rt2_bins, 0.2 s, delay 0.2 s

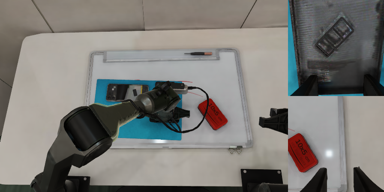R 199 -302 253, 56 4 -83, 1 -100 -5, 25. L 249 -12 27, 1 1 -100, -4 -100 -1, 46. Camera 2 12 874, 37 5 -93, 2 -100 -5

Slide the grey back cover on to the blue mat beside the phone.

0 128 128 128 128 128 128 190 130 128 134 128 127 128 138
